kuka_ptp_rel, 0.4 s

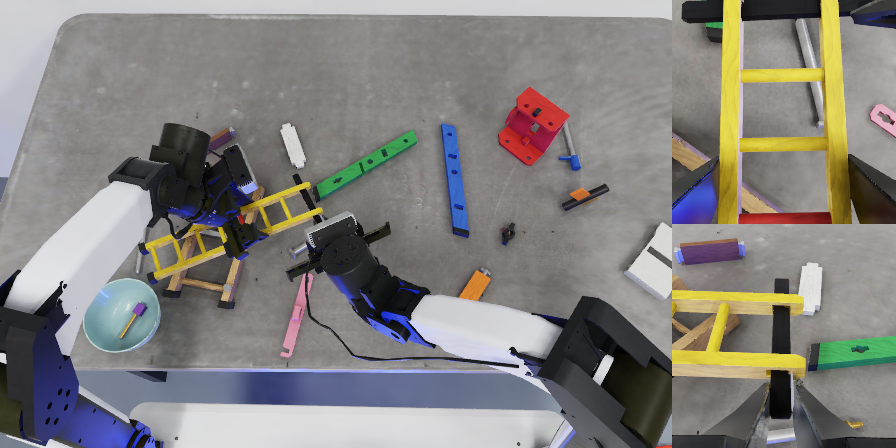R joints 54 104 53 21 24 13, 344 46 104, 78 40 -48, 45 -89 -1, 10. L joints -13 96 70 -42 24 48, 350 151 107, 20 -47 -86, -91 -41 1, 61. Camera 13 15 839, 41 1 -91, 2 -100 0

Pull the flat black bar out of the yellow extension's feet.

R: PTP_REL {A1 0.21, A2 -0.50, A3 -0.50, A4 -0.07, A5 0.31, A6 -0.24}
R: GRIP(0.0)
L: PTP_REL {A1 0.18, A2 0.53, A3 0.72, A4 -0.80, A5 0.70, A6 0.61}
L: GRIP(20.1)
